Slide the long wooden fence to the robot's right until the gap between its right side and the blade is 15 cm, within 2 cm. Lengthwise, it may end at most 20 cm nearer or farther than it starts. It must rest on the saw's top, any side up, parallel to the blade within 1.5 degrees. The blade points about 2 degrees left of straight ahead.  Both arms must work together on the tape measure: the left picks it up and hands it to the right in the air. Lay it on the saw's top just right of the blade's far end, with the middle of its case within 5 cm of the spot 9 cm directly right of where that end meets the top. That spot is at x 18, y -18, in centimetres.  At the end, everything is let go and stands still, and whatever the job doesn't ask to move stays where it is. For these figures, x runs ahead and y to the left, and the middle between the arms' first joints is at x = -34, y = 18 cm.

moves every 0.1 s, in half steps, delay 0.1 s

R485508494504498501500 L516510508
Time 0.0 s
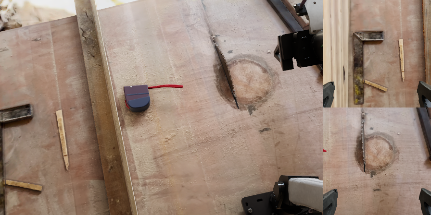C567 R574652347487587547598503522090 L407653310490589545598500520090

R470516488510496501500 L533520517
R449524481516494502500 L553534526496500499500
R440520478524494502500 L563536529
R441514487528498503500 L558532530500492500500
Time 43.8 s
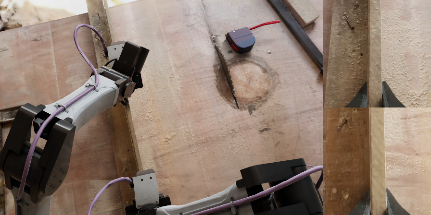C567 R495716278488586549597501522011 L474714365485581557597502523011

R582468503 L573466505
R581468505 L569466506506498502490
R592468503501498496490 L578466502506498500490
R593468501 L582466501506498500490
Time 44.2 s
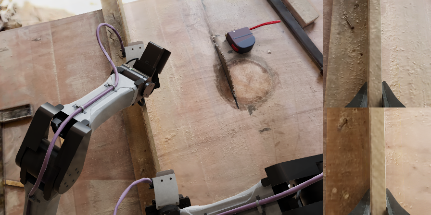C567 R505715277488586549597501522011 L485714364486581557597502522011

R582468503 L570466502506498502490
R586468502 L574466503506498502490
R583468499 L572468500505498503490
R568470501 L555468502507498504490
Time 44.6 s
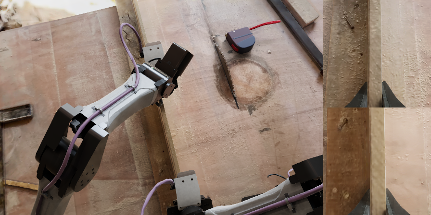C567 R518715277489586549597500523011 L497714364487582556597501522011

R564468500 L551468501507498504490
R555470502 L541468502507498506490
R551470503 L536468503507498506490
R548470504 L534468505507498504490
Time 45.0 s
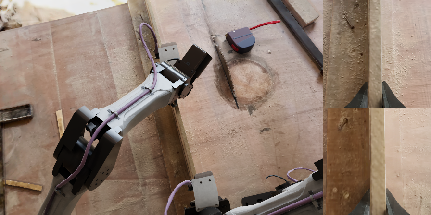C567 R527715276489587549597500523011 L507714363487582556598500522011

R538470504 L526468505507498506490
R531470506 L517470506507498506490
R521474506 L507472506509498506490
R514476508 L498474508509498506490
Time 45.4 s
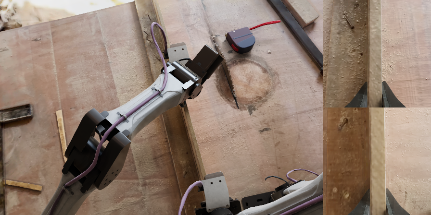C567 R532715276489587548597500522011 L512713363487582556598500522011

R511482507 L494480509509498506490
R508488508 L494486509509498506490
R508488508 L494488509509498506490
R507492506 L492492508507498506490
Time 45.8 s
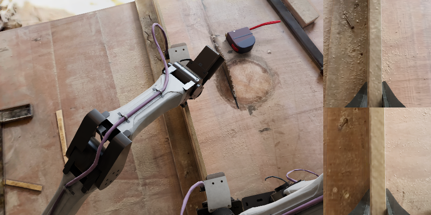C567 R533715276489587549597500523011 L512714363488582556597499522011

R507498506 L492498508507498506490
R507498506 L494498509507498506490
R506496508 L492496508507498506490
R507496506 L492496508507498506490
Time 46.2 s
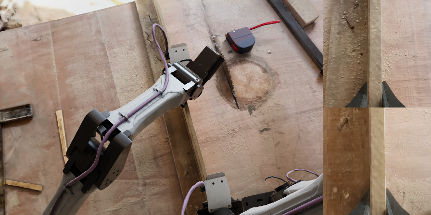C567 R533715276488587549597500523011 L512714363487582556597500522011

R507496506 L492496508507498506490
R507496506 L492496508507498506490
R507496506 L492496506507498506490
R507496506 L492494506507498506490
R507494506 L492494506505498505490
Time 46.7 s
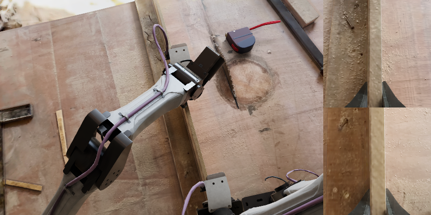C567 R533716276488586549597501523011 L512714363487581557597500522011

R507494506 L494494507505498503490
R507494506 L494494507505498503490
R507494506 L495494505
R505494505 L495496505
